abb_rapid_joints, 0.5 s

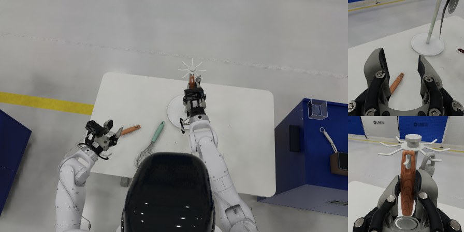R joints -51 -89 63 -90 -84 15 19, 632 -47 375, 98 21 4, 21 -98 2, 22. L joints 89 -67 -103 -111 58 -35 -21, 469 261 276, 84 -52 -14, -53 -85 0, 45. Camera 78 -8 1292, 41 3 -91, 7 -100 0
T_ROB_R: MoveAbsJ [-51.0,-88.5,63.2,-89.9,-83.8,15.4,19.3], vmax, fine, tool0;
T_ROB_R: g_MoveTo 21.8;
T_ROB_L: MoveAbsJ [89.2,-67.3,-103.2,-110.8,57.6,-34.7,-20.8], vmax, fine, tool0;
T_ROB_L: g_MoveTo 45.3;

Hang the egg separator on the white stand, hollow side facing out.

T_ROB_R: MoveAbsJ [-47.8,-78.1,69.6,-85.2,-66.4,-11.3,14.1], vmax, fine, tool0;
T_ROB_R: g_MoveTo 0.0;
T_ROB_L: g_MoveTo 46.2;
